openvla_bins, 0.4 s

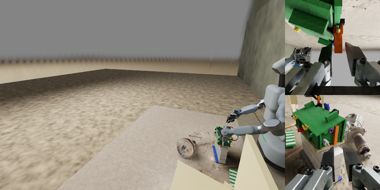R 1132 367 1919, -79 37 -48, -60 -35 72, 15. L 882 428 1633, 28 24 93, -95 -7 30, 20. Camera 1219, 0 -96 -28

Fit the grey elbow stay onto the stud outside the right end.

130 129 128 141 125 126 112 126 126 119 128 128 128 113
